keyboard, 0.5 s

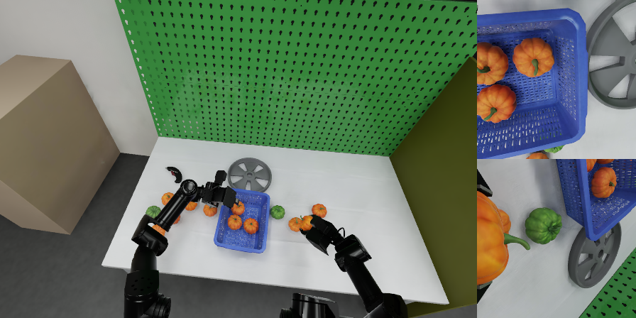R 380 1144 538, -44 60 67, 64 -31 70, 79. L -13 1097 619, 47 87 15, 86 -41 -31, 108. Camera 1280, 2 76 64, 100 -3 0

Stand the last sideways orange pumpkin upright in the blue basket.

R> a127 r50 s6 i11 q9 j16 x40 L> d52 r43 s50 k1 e10
